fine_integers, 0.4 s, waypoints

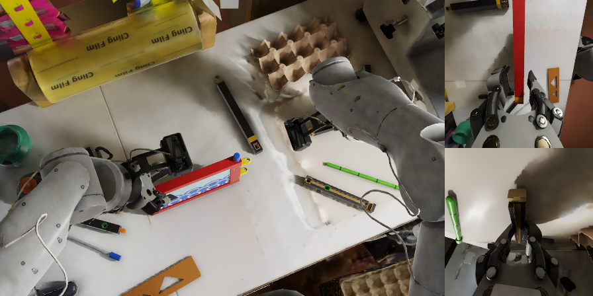R 459 -403 13, -2 -26 -97, 100 -9 1, 19. L 435 20 151, 0 -50 -86, -100 1 -1, 34. Camera 200 2 1063, 28 -12 -95, -39 -92 0
45940,-40315,1276,21780,19855,-2821,1936,43538,2029,15088,19151,-19391,5227,3418

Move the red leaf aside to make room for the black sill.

45916,-40322,1280,21778,19873,-2827,375,43449,-2205,15054,19134,-19389,5212,3444
